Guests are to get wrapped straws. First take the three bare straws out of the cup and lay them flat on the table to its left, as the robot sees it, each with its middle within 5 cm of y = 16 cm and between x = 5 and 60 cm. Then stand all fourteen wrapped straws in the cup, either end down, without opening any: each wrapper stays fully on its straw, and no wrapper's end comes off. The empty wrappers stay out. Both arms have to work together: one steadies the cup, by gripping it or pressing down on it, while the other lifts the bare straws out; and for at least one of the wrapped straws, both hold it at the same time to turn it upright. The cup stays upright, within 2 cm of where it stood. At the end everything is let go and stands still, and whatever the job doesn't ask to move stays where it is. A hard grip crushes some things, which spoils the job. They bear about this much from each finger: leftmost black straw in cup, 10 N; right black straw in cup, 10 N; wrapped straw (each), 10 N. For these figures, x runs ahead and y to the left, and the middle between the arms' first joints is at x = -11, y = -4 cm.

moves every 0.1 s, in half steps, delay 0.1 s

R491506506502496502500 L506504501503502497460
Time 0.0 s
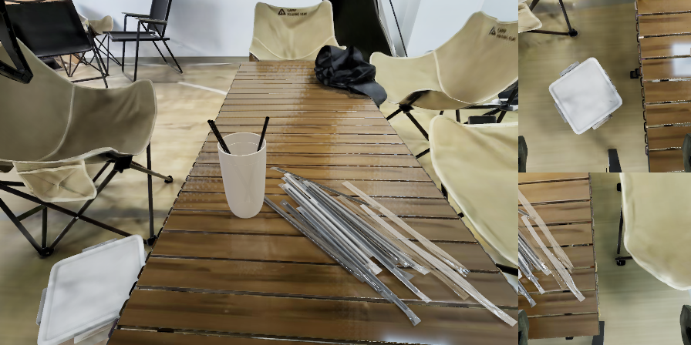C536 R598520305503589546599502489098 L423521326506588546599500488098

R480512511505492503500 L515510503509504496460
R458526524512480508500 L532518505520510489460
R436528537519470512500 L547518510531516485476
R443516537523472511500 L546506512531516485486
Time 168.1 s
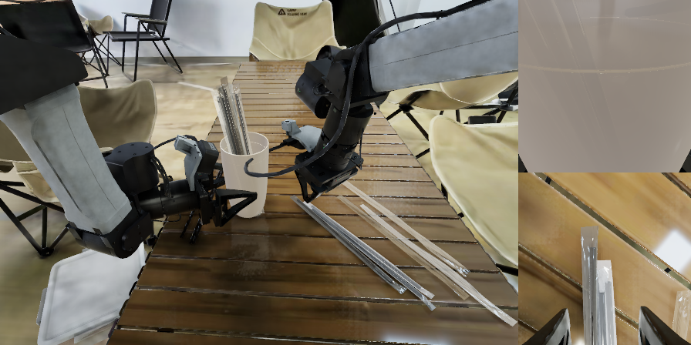C536 R524585350487597520583500556045 L492579351591508540540498408077

R505498487493498495500
R505498487493498495500
R505498487493498495500
R505498487493498495500
R505498487493498495500
R506498489495498497500
R504498489
R503498493
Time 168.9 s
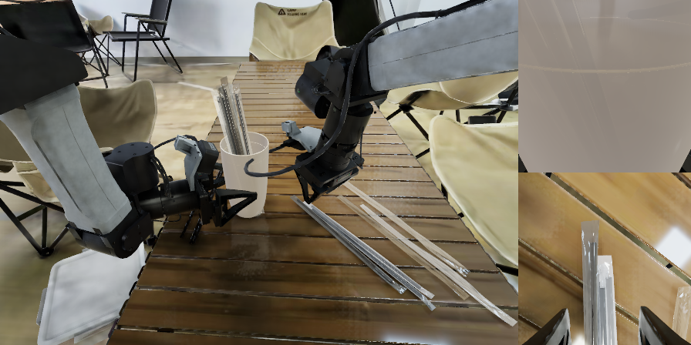C536 R525585349488598518583500556045 L492579351591508540540498408077

R503498493
R501498496
R501498496
R501498496
R501498496
R501498496
R501498496
R501498496
R501498496
R502498498
hold
R501502496498502498495
R503508493496502499495
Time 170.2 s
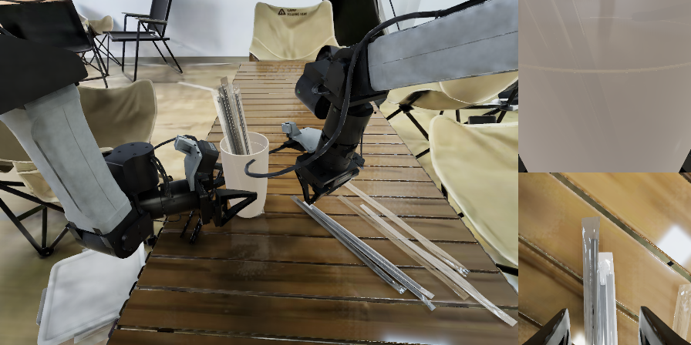C536 R525586348488598517583500557044 L492579351591508540540498408077

R506522490493504497495
R508534488489504496495
R508546488487504495495
R509550486486504493500
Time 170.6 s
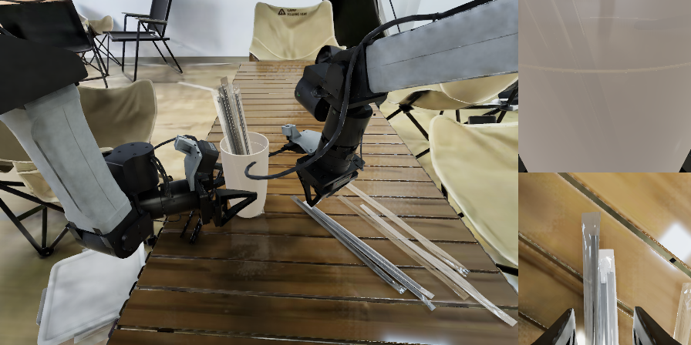C536 R525588347489598515582500557037 L492579351591508540540498408077

R506538490491504496500
R505526495493504497500
R503520495496504499500
R503524495495504497500
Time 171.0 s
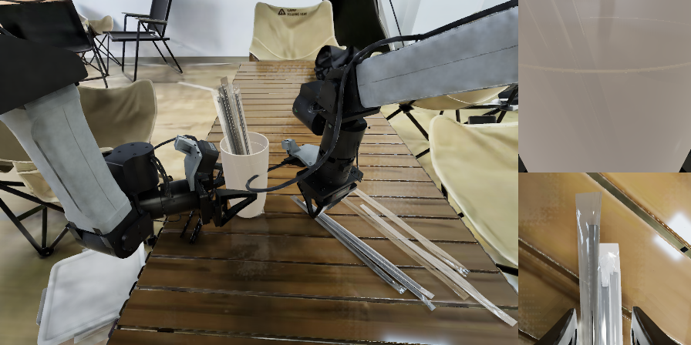C536 R526593346492599510583501556036 L492579351591508540540498408077

R503520495495504497500
R503520495496504499500
R503516495496504499500
R502512498
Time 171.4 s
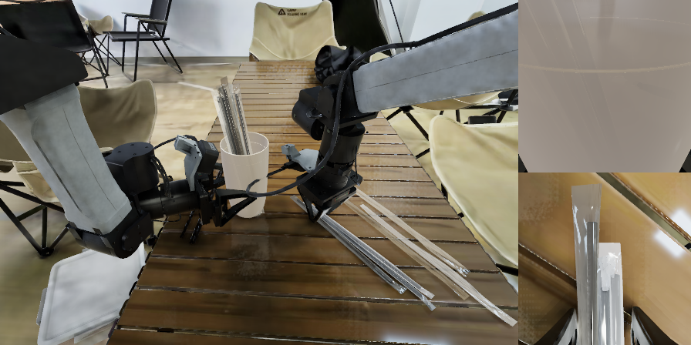C536 R526595345493599509583501556036 L492579351591508540540498408077

R502512498
R502510498498504498495
R502510498498504498495
R502510498498504498495
R504510499498504498495
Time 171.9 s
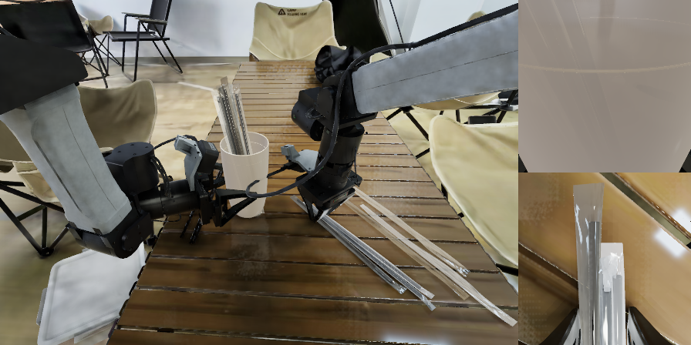C536 R526595345493599508582501557031 L492579351591508540540498408077

R504510499498504498495
R506510501498504498495
R506510501498504498495
R506510501498504498495
